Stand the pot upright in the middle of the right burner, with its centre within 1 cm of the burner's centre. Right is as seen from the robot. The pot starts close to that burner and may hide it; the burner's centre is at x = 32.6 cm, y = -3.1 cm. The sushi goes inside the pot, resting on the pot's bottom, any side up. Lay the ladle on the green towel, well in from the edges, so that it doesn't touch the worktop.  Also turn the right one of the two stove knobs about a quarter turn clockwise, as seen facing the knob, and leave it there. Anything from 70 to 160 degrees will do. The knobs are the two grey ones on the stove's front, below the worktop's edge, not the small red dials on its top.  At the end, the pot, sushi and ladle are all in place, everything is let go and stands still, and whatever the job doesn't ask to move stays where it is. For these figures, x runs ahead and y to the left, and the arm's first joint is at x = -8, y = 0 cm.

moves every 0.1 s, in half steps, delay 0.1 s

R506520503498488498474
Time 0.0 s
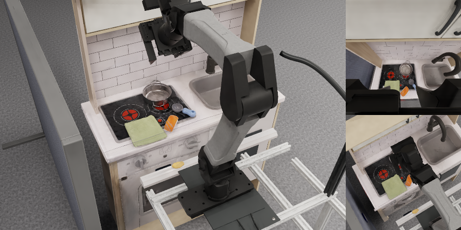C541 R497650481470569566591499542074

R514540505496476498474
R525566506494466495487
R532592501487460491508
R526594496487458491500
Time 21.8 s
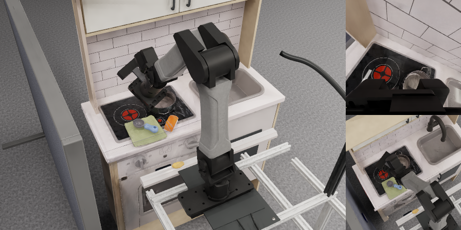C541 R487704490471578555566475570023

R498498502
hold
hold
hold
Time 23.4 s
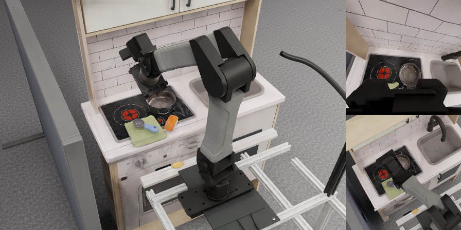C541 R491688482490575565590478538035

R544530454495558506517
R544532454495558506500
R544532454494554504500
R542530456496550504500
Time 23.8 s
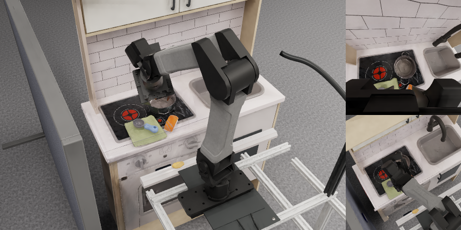C541 R495689478505576565597482514052

R537528461496542502500
R528524470496530502500
R524524472496526500500
R524522472496524502500
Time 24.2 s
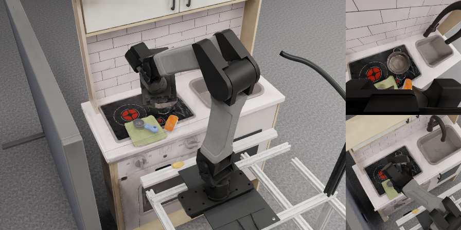C541 R498690475514576564599484497052

R526524470496526502500
R524524470496524502500
R522524472496524502500
R520522472496522502500
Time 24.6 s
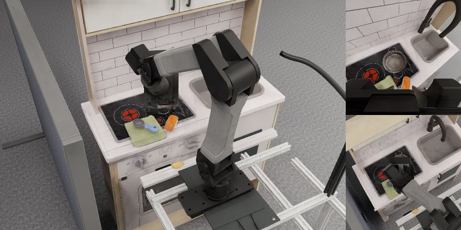C541 R500691474520576562598486486052

R516520477496516500500
R514520479496512498500
R511518483498506498500
R509518485
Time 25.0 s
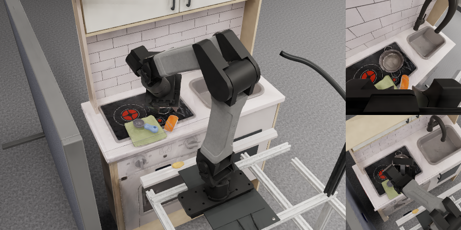C541 R501691472523576561597487480052

R509518485
R509518485
R505514490
R502506496
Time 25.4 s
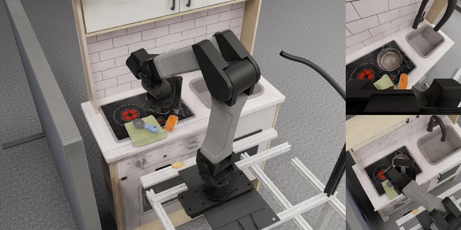C541 R503693471524577559597486479052

hold
hold
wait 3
R499516514502498502500
R498528524504496504500
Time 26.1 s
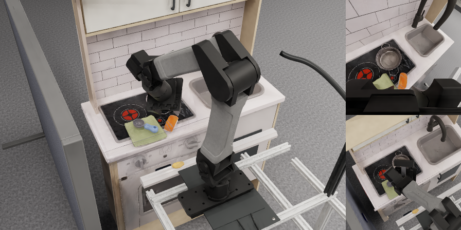C541 R503694471524577560597486479052

R499536530504496504500
R499534530502496504500
R500534522
R501534510496494500500
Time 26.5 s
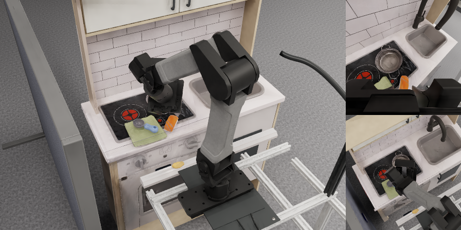C541 R503697474523574563597489478052

R500536502494494499500
R502536500492494497500
R502536500490496497500
R504536498490496497500
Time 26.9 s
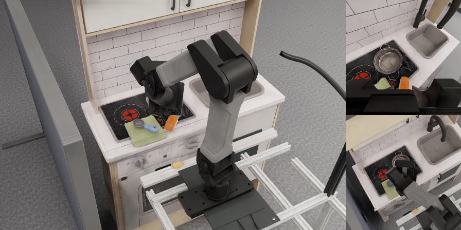C541 R503700474523574563597488479052

R506534497490496499500
R504530498492496499500
R502524498492496499500
R498520500492496499500
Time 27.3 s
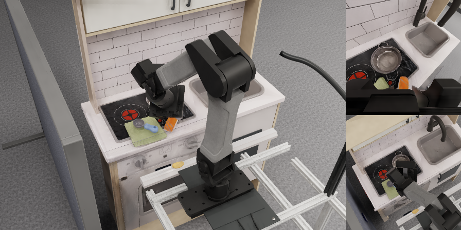C541 R504701473523575562597487479052

R498520500492496499500
R500520500492496499500
R500518500492496499500
R498514500492496501500
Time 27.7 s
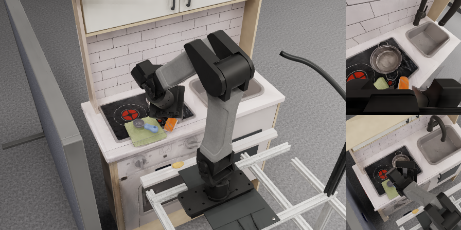C541 R505703473524575561597486480052

R496508500
R494502501
R494498503
R496498504
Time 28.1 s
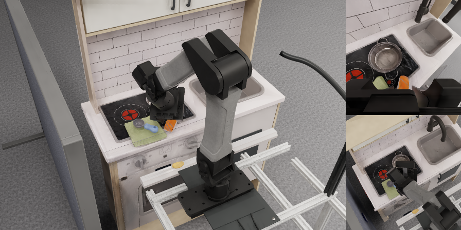C541 R505704473523577559597486482052

R496496504
R498496504
R498496504
R498496504
R498496504
R498496504
R498496502
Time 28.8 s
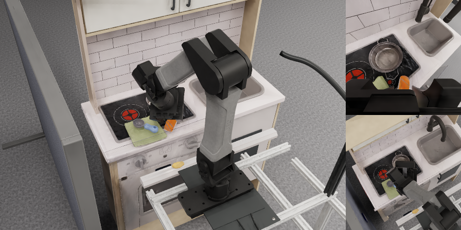C541 R504704473522577559597486482052

hold
hold
hold
R502500500502502500463
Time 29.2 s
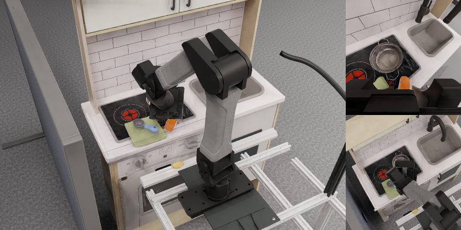C541 R504704473522577560597486482052

R502500500500502500463
R502500500500500500478
R502500500500500500489
R502500500500500500489
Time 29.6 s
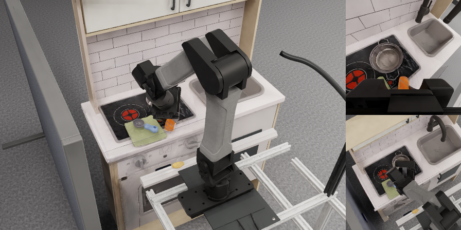C541 R504704473522577560597486482027

R502500500500500500489
R505480490498500496490
R508458479496500494490
R502426480
R499398484500500500490
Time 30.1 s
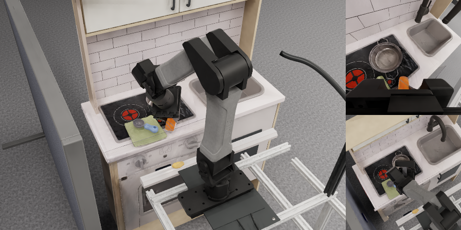C541 R505700472523578558597485482027

R485410511500486502490
R481436532496474502490
R484470527492472499490
R485496537486464495490
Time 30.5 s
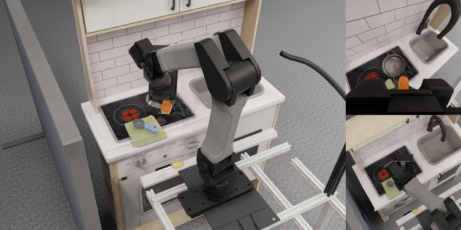C541 R501686479516576563599490487027

R478514550483456493490
R479516540486462495490
R473510555490458499490
R465504565492454501490
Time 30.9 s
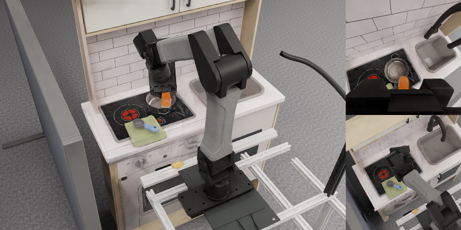C541 R499689485509581558599486504027

R469502557496462502490
R471514557498464502490
R472524549496466500490
R474524546496470500490
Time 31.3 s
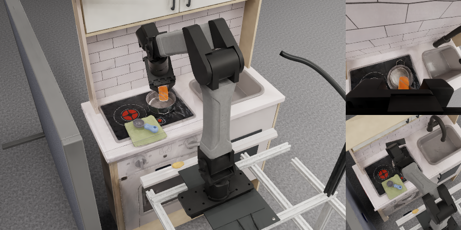C541 R496690495500582557597487519027

R481532532500478500490
R487532515502486502490
R489534509502490502490
R494540501500494500490
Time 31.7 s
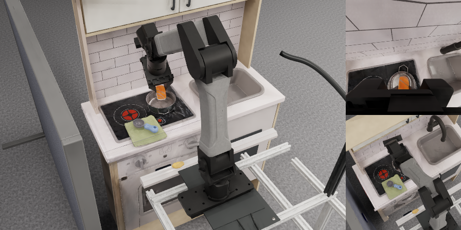C541 R494693500495582558596488526027

R499546492496496498490
R503546486494496499490
R503542486494496499490
R503540484494496499490
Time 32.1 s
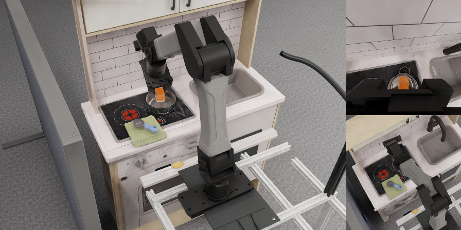C541 R494697500495582557596488526027

R503540484494496497490
R505538484494496497490
R505532486494496497490
R503528486494496499490
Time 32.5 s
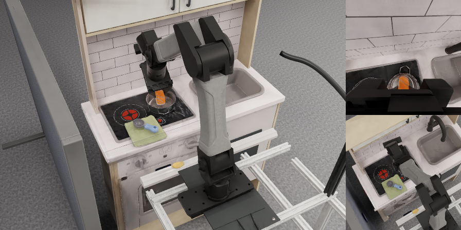C541 R494699499495582557596487526027

R503524486494496499490
R503524486494496499490
R503524486494496497490
R505524486494496497490
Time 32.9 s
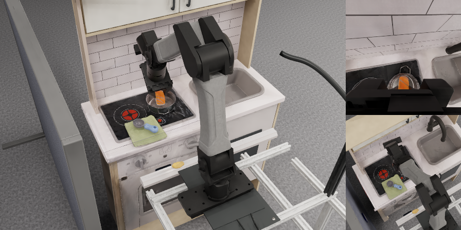C541 R494700499495582557596487527027

R503522486494498499490
R503514490
R500504496
hold
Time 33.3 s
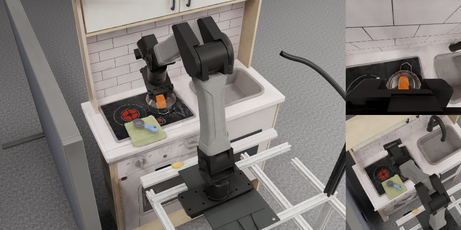C541 R495703497495584554595487528027

hold
hold
R500498502502500500514
R500498502502500500514
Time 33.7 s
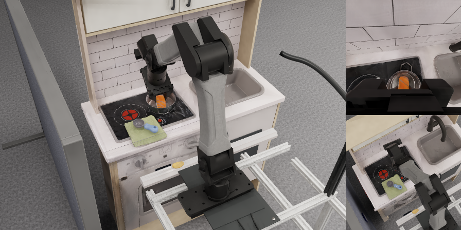C541 R494703498495584554595488528028

R500498500500500500512
hold
hold
hold
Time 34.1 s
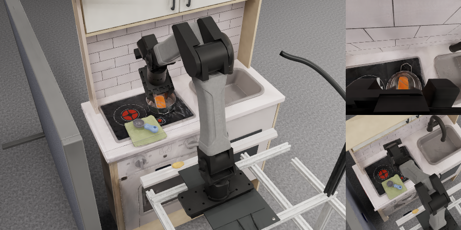C541 R494702498495583555595488528041

hold
R505476494496500498500
R507454485494500497500
R505416490496498498500
R500376500503498506500
R515384485511494517500
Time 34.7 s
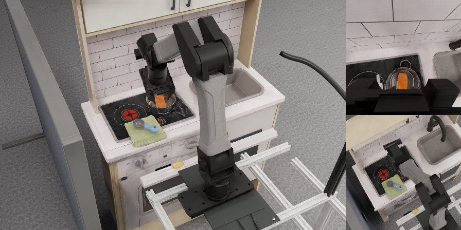C541 R495700496496586551595487529041

R537414461512490525500
R547458444506490524500
R547492436502488520500
R537500439502484522500
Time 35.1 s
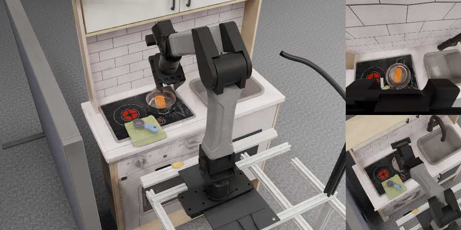C541 R504689489486583554595496530041

R535496439506482524500
R521482464510486521500
R517480468512486521500
R521484462512484523500
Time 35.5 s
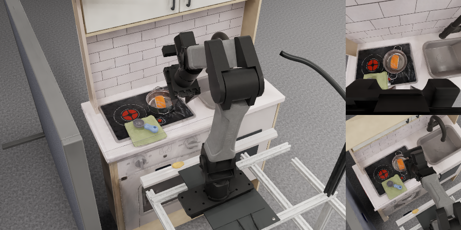C541 R511691479476582552594506534041

R535492443508484525500
R527490458508486517500
R523490460510484519460
R528496451512482521460
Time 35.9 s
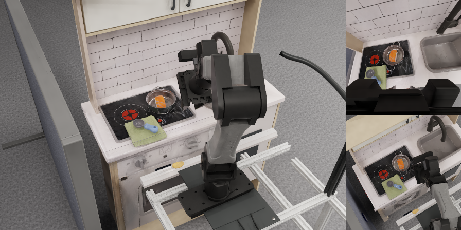C541 R517691473467577554592514537026

R537502443510484521475
R538522453516486519500
R525538466521484516500
R512536477519486512500
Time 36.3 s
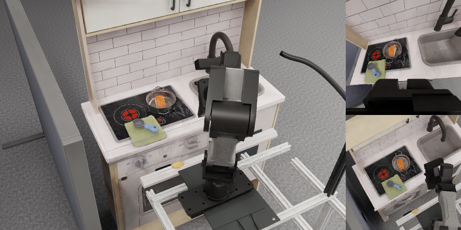C541 R526696464459571557590523537000

R502532498523488506500
R498522520528490502500
R500528524526494502500
R502522520520498500500
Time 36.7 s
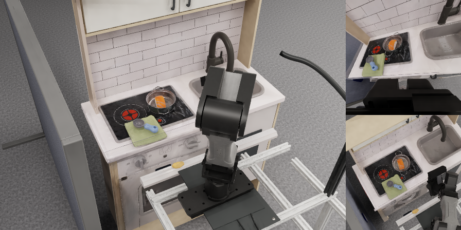C541 R526704461454566559588524541000

R504512520518498500500
R502506520516498501500
R501508514510500501500
R501510506506500501500
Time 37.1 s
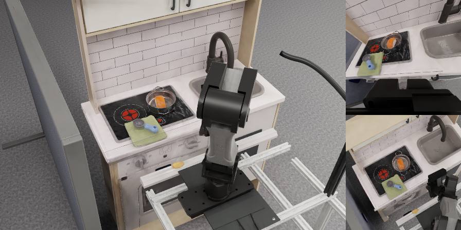C541 R526707462453564561587524542000

R500508504
R500510504
R498510502504500502500
R498508502
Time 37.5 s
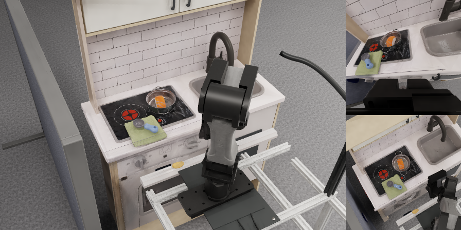C541 R526710461453563561587524542000

R501502506
R501498508
R501496508
R501496506
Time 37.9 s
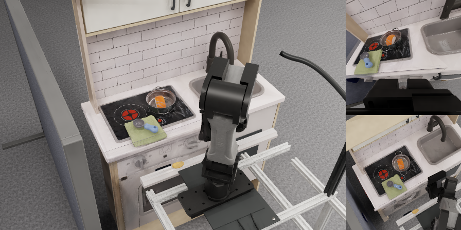C541 R526711461453563562587524542000

R500498504
hold
hold
R501504508
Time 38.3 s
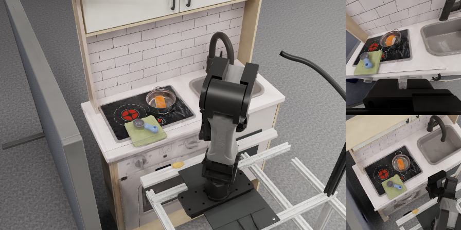C541 R526710461453562563587524543000

R501508512
R501508512
R501506516
R502508520
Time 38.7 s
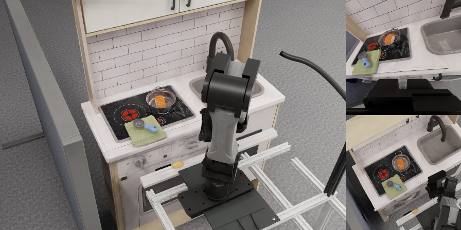C541 R526712462452562562587524543000

R502512522
R502512524
R500512526
R498512526506502497500
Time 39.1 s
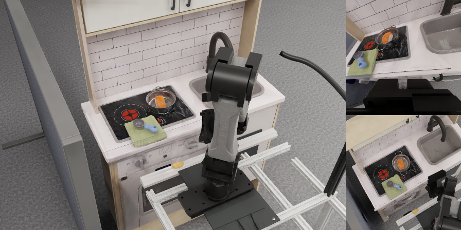C541 R526716463452563561587525542000

R498512526506502497500
R500514524506502497500
R502516520504502498500
R501518516
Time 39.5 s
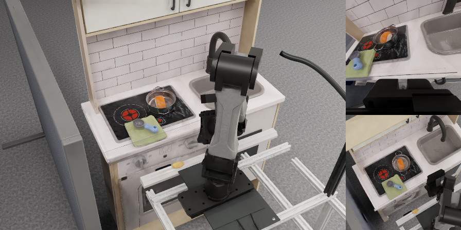C541 R526719465451562562587525543000

R501518514
R501520514
R501520512
R501520512
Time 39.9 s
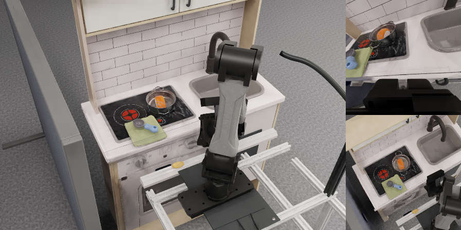C541 R526723466451562562586526543000

R503518512504504496500
R503518512504504496500
R499516510504504496500
R493514509
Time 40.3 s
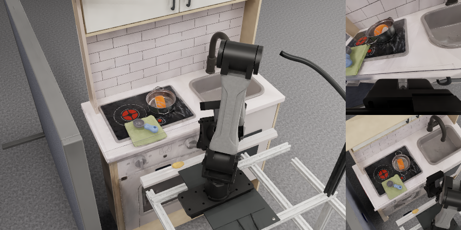C541 R526726466451561562587525543000

R493510507
R490506505
R488504501
R484504497498502500500
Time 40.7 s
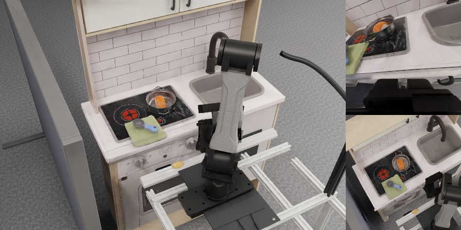C541 R525727465453561564588522543000

R486504497
R488502499
R488502499
R488502499
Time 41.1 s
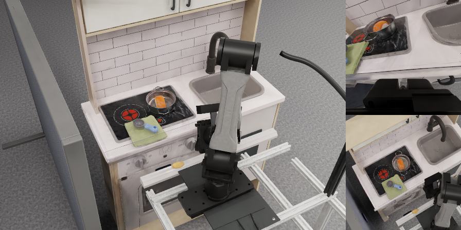C541 R524728465454561564588522542000

R488502499
R490502499
R490502499
R492500499
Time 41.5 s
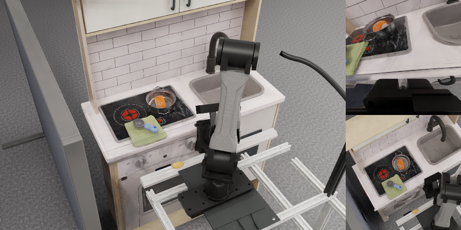C541 R524728465455562564588522542000

R492500497
R492500497
R494500497
R499500492494496504500
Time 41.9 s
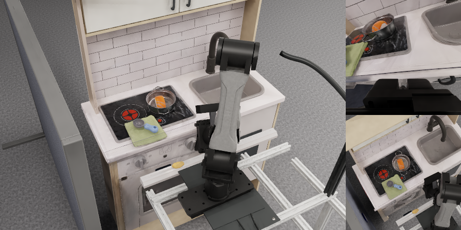C541 R524728466455562564589522541000

R503498488492496505500
R513494489490496505500
R521490492492496505500
R522480494494496503500
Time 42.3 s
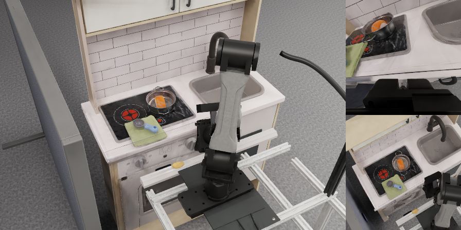C541 R524727465452563561587526541000

R522474498
R520466502
R520464504
R522462502501502494500
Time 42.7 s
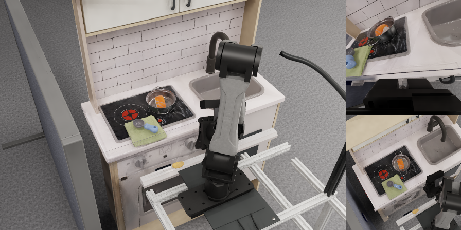C541 R524723464449563559586530542000

R526462498501502494500
R525460492501502494500
R523462488499502492500
R521456482497502492500
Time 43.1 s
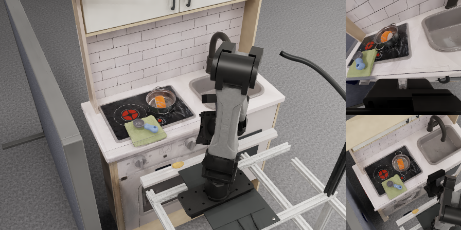C541 R525717463449562559585531542000

R522450478497502490500
R527442486501502488540
R527438492505502486540
R526460494503502488540
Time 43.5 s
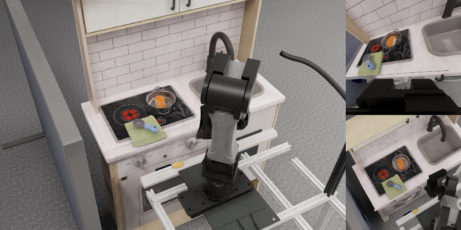C541 R525707462450562560586528543030

R524482494499502490540
R522498494497502492527
R522498498499502492514
R525496506503502490500
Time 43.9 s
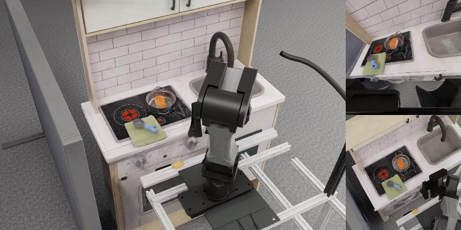C541 R525706460449563559585529543074

R525494508505504490500
R521494510505502490500
R517496507505502492500
R513496507503502494500
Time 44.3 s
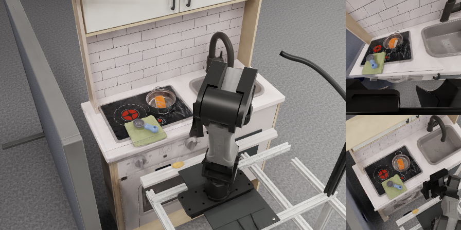C541 R527705461450563559586527543074

R510498503501504494500
R506500503
R504500502
hold
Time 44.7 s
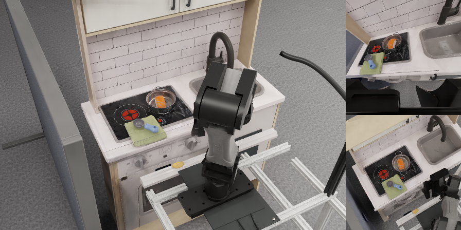C541 R528705461453564561587524543074

hold
hold
hold
hold
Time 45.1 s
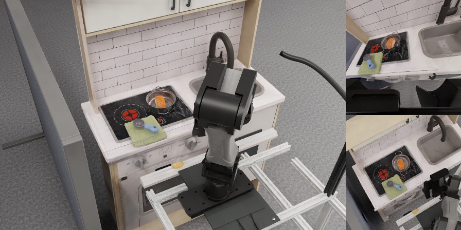C541 R529705461453564561588523542074

hold
hold
hold
hold
hold
